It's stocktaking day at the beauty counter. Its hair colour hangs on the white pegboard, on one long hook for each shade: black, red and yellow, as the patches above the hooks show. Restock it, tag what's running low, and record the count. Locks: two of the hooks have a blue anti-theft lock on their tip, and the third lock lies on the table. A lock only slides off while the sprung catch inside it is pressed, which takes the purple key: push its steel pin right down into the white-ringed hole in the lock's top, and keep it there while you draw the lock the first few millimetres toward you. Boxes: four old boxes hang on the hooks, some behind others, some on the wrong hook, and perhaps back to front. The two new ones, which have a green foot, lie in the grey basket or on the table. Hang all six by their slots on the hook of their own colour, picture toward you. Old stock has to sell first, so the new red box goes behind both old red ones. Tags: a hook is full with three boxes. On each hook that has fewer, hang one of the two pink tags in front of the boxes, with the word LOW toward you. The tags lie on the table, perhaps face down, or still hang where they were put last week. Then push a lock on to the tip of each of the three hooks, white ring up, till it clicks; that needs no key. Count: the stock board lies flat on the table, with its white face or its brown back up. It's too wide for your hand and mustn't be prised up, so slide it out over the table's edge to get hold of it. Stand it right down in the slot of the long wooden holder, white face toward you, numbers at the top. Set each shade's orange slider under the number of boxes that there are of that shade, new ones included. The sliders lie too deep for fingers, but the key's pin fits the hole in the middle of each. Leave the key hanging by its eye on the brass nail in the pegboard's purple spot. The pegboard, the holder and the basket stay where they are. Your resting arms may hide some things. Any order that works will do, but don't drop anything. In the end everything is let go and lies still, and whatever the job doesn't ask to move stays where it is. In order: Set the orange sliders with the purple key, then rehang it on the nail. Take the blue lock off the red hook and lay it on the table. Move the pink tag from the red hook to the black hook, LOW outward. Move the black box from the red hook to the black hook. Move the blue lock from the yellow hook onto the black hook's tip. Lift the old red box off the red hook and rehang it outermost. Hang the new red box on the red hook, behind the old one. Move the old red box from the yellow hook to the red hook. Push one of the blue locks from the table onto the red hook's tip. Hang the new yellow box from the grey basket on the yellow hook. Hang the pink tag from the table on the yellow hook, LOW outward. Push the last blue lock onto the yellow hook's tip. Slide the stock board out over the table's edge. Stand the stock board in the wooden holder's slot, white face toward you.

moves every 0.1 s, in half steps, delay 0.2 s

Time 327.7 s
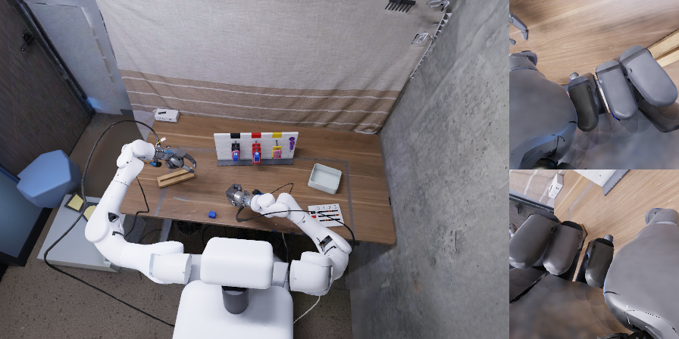C557 R479808416508562578599500489050e577775331 L425781430556568453498558581052e369736335

R461524465
R461526467496502500500
R456530469496504498500
R436536453492502501500e455520493
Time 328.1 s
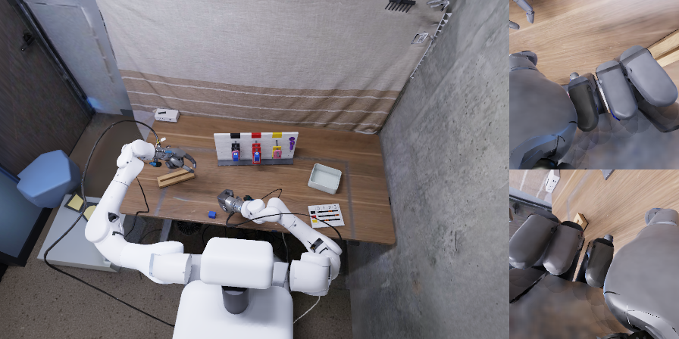C557 R469813409510564576599500487050e568781330 L425781430556568453498558581052e369736335

R460526469e474510496
R460528471494500500500
R452532472494504500500
R443536462494504502500
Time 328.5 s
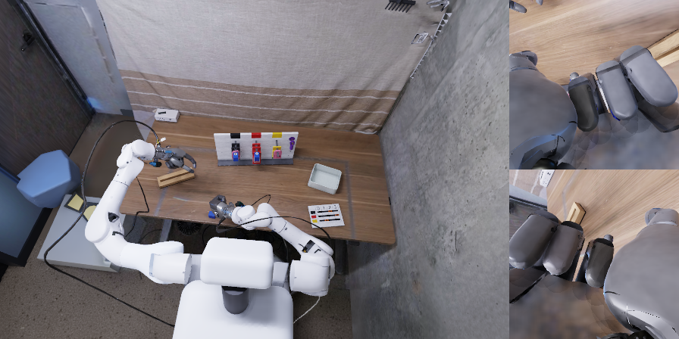C557 R459818403511566574599500485050e561784329 L425781430556568453498558581052e369736335

R462530469
R470528476494500500500
R471526484
R473522486496502500500
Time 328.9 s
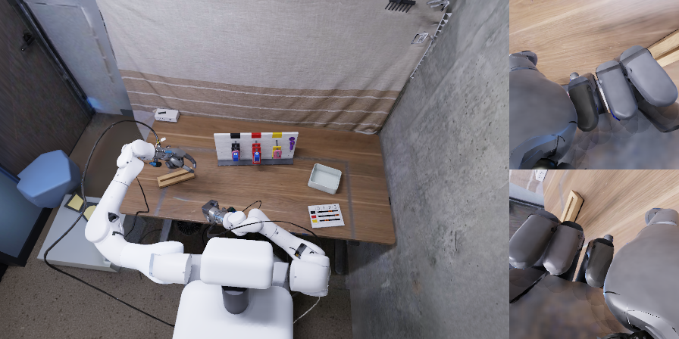C557 R451823398511568572599501484050e555786327 L425781430556568453498558581052e369736335

R479522484
R481518487
R485514489498502500500
R487512491
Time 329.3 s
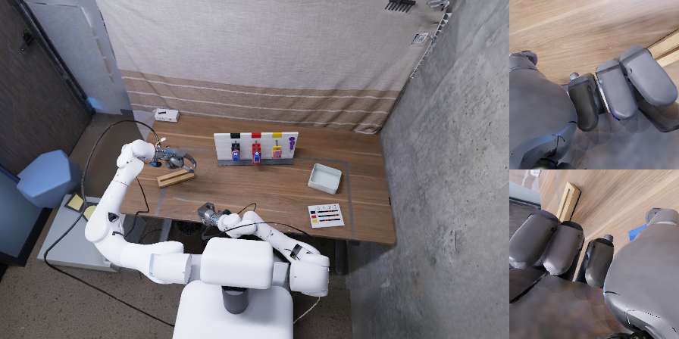C557 R447826396512569571599500483050e551787327 L425781430556568453498558581052e369736335

R487512491
R489512491496500500500
R487512489
R491508493
